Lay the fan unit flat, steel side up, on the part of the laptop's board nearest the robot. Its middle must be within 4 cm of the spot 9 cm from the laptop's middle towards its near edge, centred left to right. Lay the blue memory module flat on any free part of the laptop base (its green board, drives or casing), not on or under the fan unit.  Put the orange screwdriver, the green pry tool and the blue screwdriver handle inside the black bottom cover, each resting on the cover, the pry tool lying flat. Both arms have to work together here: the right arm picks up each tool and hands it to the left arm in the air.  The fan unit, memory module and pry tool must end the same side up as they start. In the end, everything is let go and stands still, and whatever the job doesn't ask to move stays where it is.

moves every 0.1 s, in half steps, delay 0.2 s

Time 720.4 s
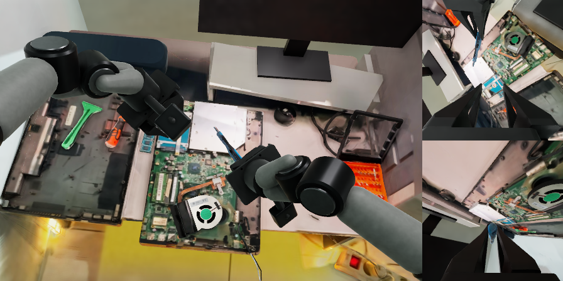C564 R522667318480580556422522441016e597608241 L493652330547588492432530433041e446569261

R442480514512486498490e475476537 L496504500
R468492504505492497490e489472525 L497504499
R495488512 L497504502
R506488515
R503498505
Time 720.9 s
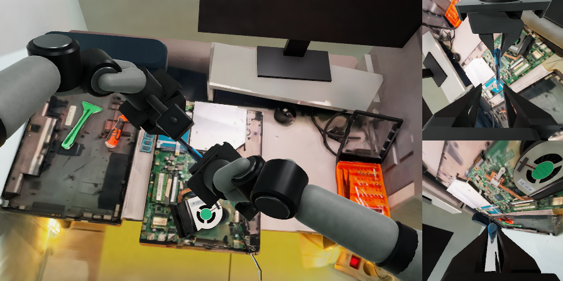C564 R506664319474576559432528433016e589608249 L493652330546588492431531434041e447570262

hold
R502500503
hold
hold
hold
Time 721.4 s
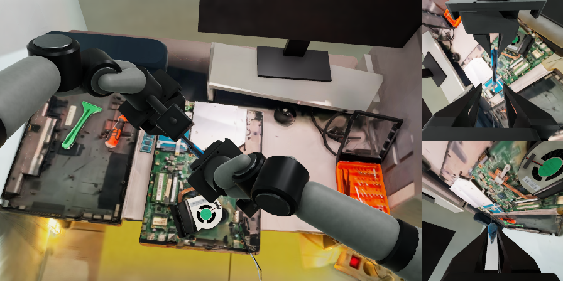C564 R506663320475576560432529433016e589608249 L493652330546588492431530435041e447570262

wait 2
L509518495
L516538491
L519544489
L522540490
L513526499
L509520500
L503510501498498501460
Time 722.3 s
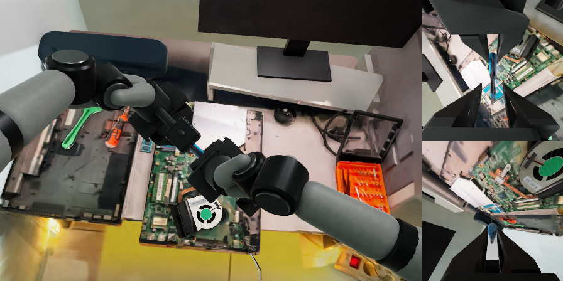C564 R506663320475576560431529433016e589608249 L497659328547588492431531435041e449573263

L501502502498498501460
L501500502500500500473
L501500502500500500488
L500500500500500500489
L498500501498500501489
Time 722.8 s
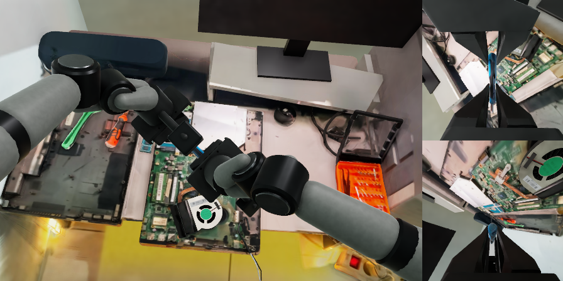C564 R506663320475576560431529433016e589608249 L498661328547588492431531435012e449575263

hold
hold
hold
hold
R500500500500498500527
R500500500500498500527
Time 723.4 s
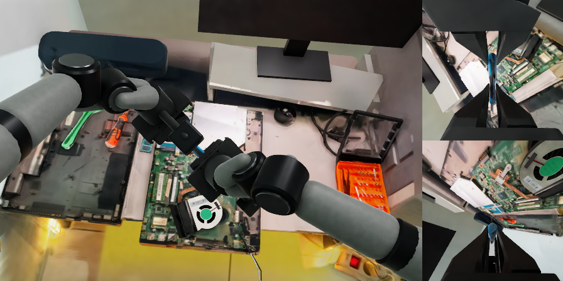C564 R506663320475576560431529434016e589608249 L498661328546588492431530435012e450575263

R500498500500500500521
hold
R501504497
hold
hold
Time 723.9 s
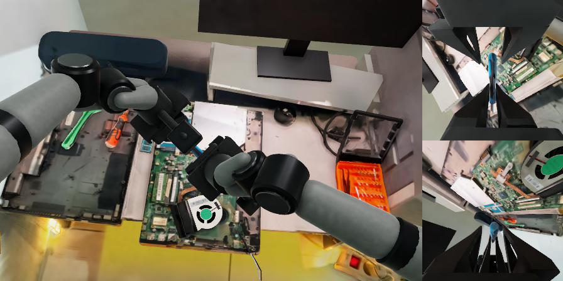C564 R506663320475576560432530434041e590606249 L497662328546588492431530434012e450575263

R507476480
R517452461
R560450451e565424461 L490502503499490498490
R601464455e583394440 L482506505498480497490
R626486467 L463512512496462493490
R615498472 L445516517495450491490
R589502483 L431518520491438489490
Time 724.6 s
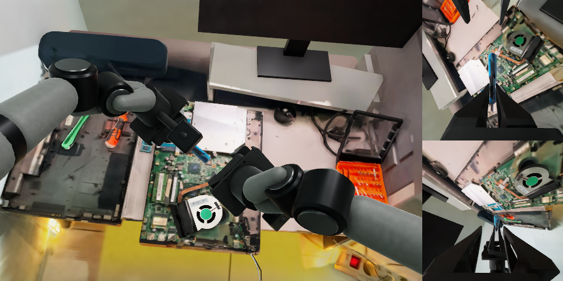C564 R519653311474576560432529433041e601594242 L496663329549587494438530428012e447575262

R571504483 L425520521489430488490
R535502492e507456480 L422524521488426486490
R511500496e498470497 L422530516488428486490
R500494504 L423530513489428488490
R499490510 L423530513489428488490
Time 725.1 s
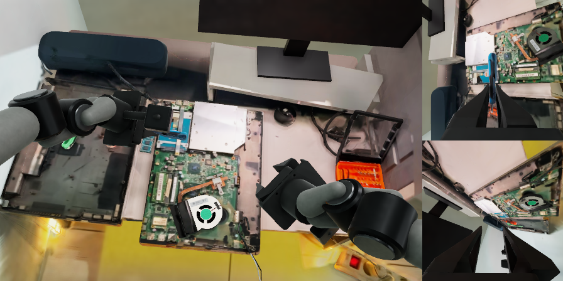C564 R535655306475577559431529433041e609579231 L481667334555581518491527404012e436574257

R497498504 L424528515489428485490
L421530514488426486490
Re493478504 L426526516488428486490
Re491474505 L428526515489430485490
R501492506 L435530511490438487490
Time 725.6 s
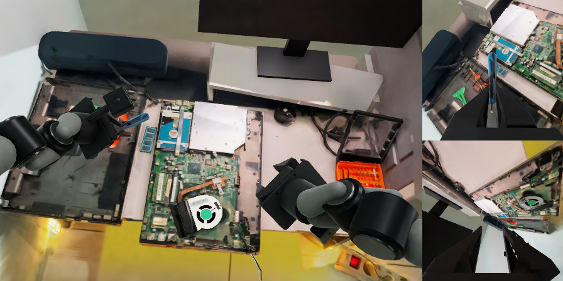C564 R535654306475576559431529433041e608577231 L462673339545578543555515417012e428578252

R496492505 L438534507490444490490
R498506492 L449546508491452491490
R498506492 L456556506493460495490
Re491476505 L481564499494478497490
Re490472506 L502562495496492497490
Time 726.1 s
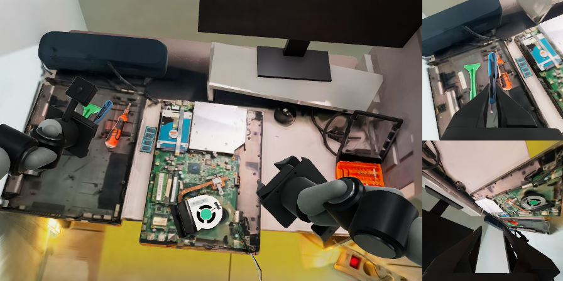C564 R535653307475576560432530434041e607574232 L447680343527578557589503454012e427584252

R504494507 L505544497
R498494505 L506528499
R499506494 L506512503500500500519
R502506495 L505502504502500499519
L504500503500502500516
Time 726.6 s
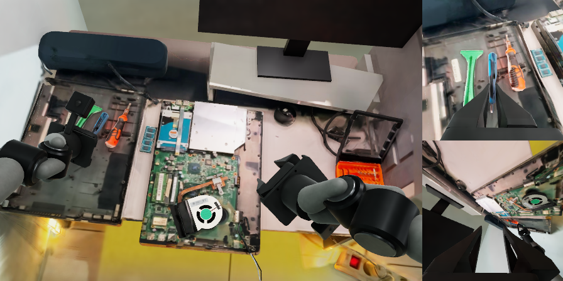C564 R535653308475576561432530434041e606571233 L445692342523579556592500461013e430593253

hold
hold
hold
hold
L500478500
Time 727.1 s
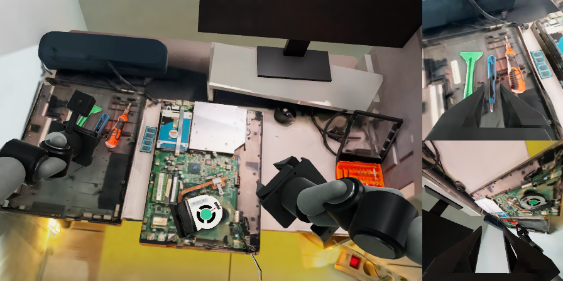C564 R535653307475576560432530434041e606571233 L445692343524579557592500461029e430592253

L500454500
Re493482504 L506420503499510507500
Re491480505 L505404504500518516500
R499492507 L525426509498536526492
R497492506 L544456510494552535492
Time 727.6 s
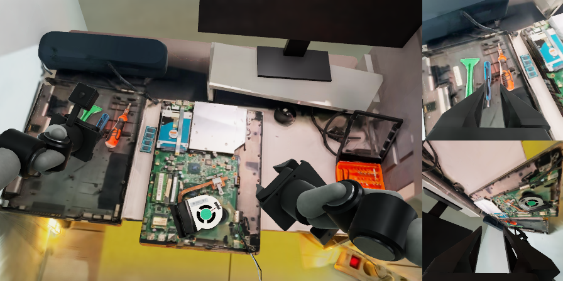C564 R535654306475577559431529433041e606570233 L448682342526580554589502455029e429586253

R502504495 L559490504492560539490
R500504496 L569500505492560539495
Re490480503 L566502507492558539492
Re489478504 L564502508494558538495
R503496505 L563504506493560536494
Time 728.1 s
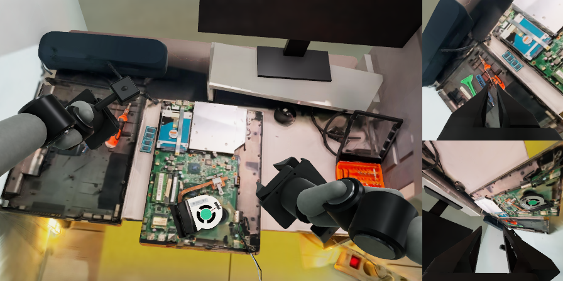C564 R535654307475576560432530433041e605569233 L459676344520590539555522420015e438577258

R500496504 L562504504493558536500
R500504496 L557504507494552531500
R503504496 L555506508495546528500
L532522505496528518495
Re490484503 L522538499498516508495
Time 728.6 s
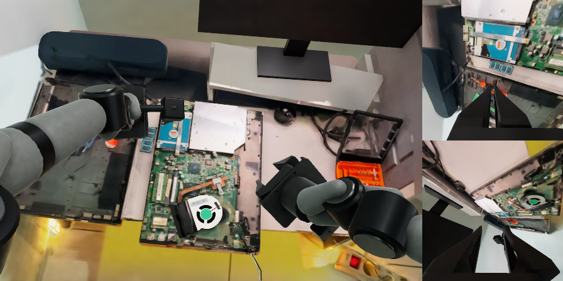C564 R535653307475576560432530434041e604566234 L472678345506596526503526404005e453577263

Re492484502 L508534493497506504500
R498494505 L502518492
R497496504
R502506495
R502504495
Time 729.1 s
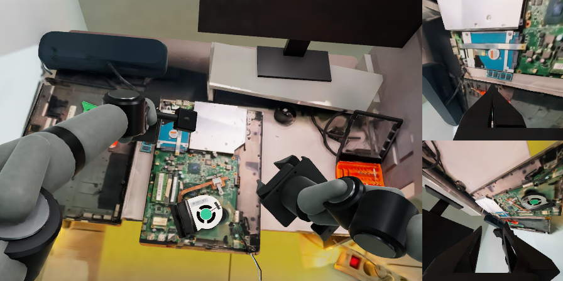C564 R535653308475575561431530434041e603565234 L476683345502597525492525404000e459581265

hold
hold
hold
hold
hold
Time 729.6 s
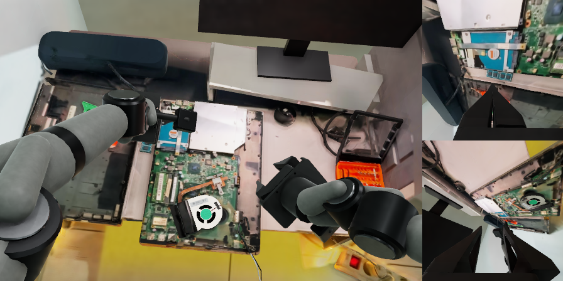C564 R535653307475576560432530434041e603564234 L476683345502597525491525404000e459581265

hold
L501520497
L502540495500502500500
L504552491
L510554490
L511542499
L511534499
